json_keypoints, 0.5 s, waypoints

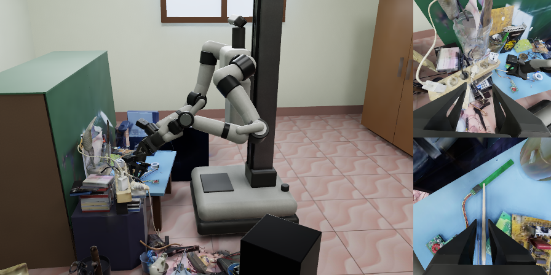R 531 38 15, 28 36 -89, 78 -63 -1, 22. L 480 247 241, 72 -33 -61, -42 -91 0, 50. Base. Camera 375 1709 830, -11 -93 -34, -99 12 0
{"right": {"points": [496.7, -5.3, 121.8, 514.1, 51.5, 15.4, 546.9, 24.8, 15.0]}, "left": {"points": [393.8, 287.3, 314.8, 464.9, 215.4, 241.2, 494.6, 279.3, 241.2]}, "base": [0.0, 0.0, 0.000]}

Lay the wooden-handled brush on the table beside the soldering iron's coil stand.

{"right": {"points": [498.6, -5.0, 123.0, 516.0, 51.8, 16.6, 548.9, 25.1, 16.2]}, "left": {"points": [394.0, 288.0, 314.5, 464.8, 215.5, 241.0, 495.2, 280.6, 241.1]}, "base": [-0.1, -0.2, 0.000]}
